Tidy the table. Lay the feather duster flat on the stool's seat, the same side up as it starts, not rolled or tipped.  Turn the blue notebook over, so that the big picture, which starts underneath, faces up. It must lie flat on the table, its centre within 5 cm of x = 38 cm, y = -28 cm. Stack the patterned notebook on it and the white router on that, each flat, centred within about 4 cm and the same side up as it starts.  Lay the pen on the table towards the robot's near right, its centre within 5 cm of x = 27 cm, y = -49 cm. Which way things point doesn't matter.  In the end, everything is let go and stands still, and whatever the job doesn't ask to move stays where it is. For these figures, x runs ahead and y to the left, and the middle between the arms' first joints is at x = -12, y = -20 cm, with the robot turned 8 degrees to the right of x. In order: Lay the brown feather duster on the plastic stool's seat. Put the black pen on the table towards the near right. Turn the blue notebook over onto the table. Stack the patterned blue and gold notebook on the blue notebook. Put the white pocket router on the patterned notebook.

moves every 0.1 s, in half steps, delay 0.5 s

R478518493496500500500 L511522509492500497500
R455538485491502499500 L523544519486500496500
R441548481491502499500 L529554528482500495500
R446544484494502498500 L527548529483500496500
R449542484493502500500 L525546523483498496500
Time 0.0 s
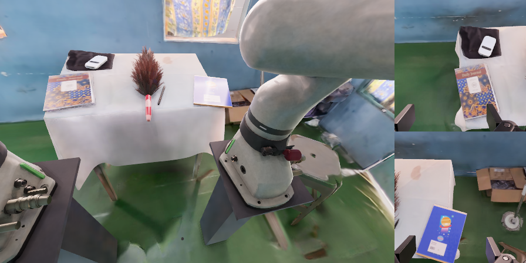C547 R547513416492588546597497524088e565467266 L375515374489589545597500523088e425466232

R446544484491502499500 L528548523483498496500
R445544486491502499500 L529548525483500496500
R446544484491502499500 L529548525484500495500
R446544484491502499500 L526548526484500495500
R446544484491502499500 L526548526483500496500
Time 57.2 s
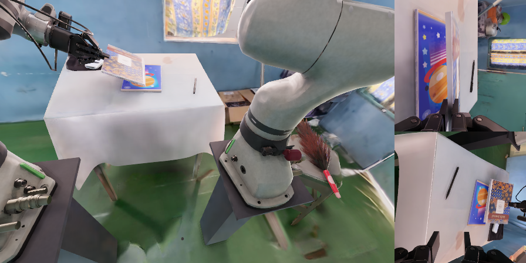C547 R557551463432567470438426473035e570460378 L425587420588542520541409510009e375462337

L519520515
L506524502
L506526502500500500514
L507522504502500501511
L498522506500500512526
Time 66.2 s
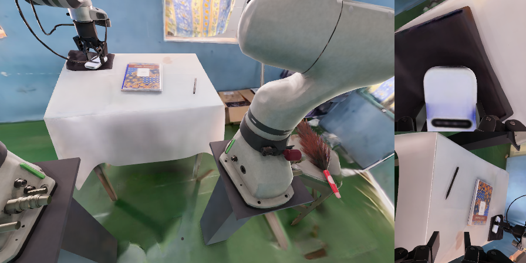C547 R557551463432567470438426473035e570460378 L394610451500600500598500480062e400473355

L488506500
L496502502
L506496502
L504496500
hold
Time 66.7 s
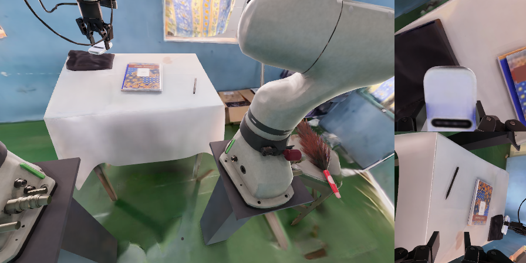C547 R557551463432567470438426473035e570460378 L405592447500600500598500480062e404462347

hold
hold
hold
hold
L528502489
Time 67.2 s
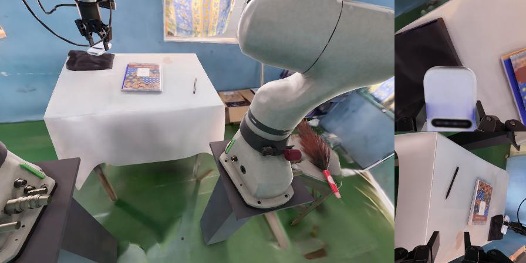C547 R557551463432567470438426473035e570460378 L404592447500600500598500480062e404463347

L558506480
L570506476
L563506479
L555506481
L558506480
L562506480
L559506478
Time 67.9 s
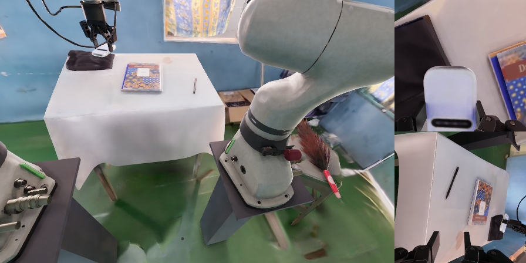C547 R557551463432567470438426473035e570460378 L412593445501600499598499479062e405462346

L556506479
L561506479
L562506480
L560506481
L561510479
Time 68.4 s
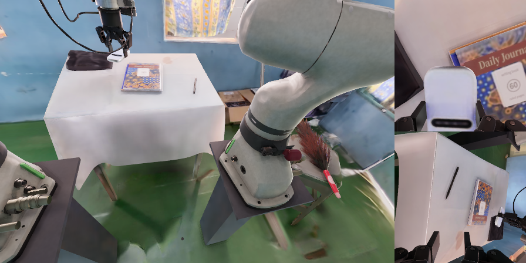C547 R557551463432567470438426473035e570460378 L428594439501600499598499479062e411460345

L554512482
L548514483
L526510493
L507520500
L501528503
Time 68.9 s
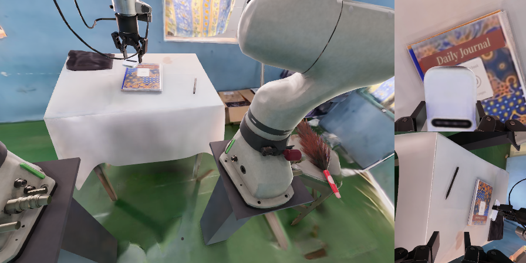C547 R557551463432567470438426473035e570460378 L443595434500600499598499479062e416459343

L503534502
L505526503
L502514504
L501514503
L502518501
